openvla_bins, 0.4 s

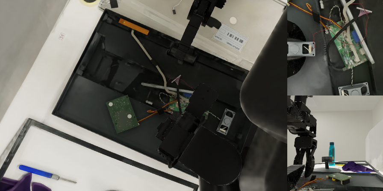R 94 -108 870, -42 86 -27, -6 27 96, 83. L 80 110 935, 4 12 99, 82 56 -10, 29. Camera 980, 0 -18 -98

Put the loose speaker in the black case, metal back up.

128 128 128 128 128 128 204 128 128 130 126 126 128 0
